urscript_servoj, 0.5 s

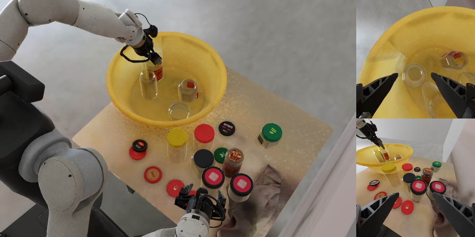R joints -129 -76 149 -122 6 28 72, 250 -401 198, 74 31 -60, 39 -92 1, 82. L joints 165 79 -122 -63 -150 27 13, 606 110 147, 41 -11 -91, -26 -97 0, 82. Camera -98 -571 1248, 41 32 -85, 62 -79 0
servoj([-2.2581, -1.3232, 2.5987, -2.1356, 0.1069, 0.4960, 1.2560]) # right
rq_move(0) # right
servoj([2.8760, 1.3813, -2.1333, -1.1054, -2.6121, 0.4683, 0.2330]) # left
rq_move(0) # left

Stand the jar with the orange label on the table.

servoj([2.8996, 1.3922, -2.1234, -1.0889, -2.6112, 0.4497, 0.2298]) # left
rq_move(167) # left
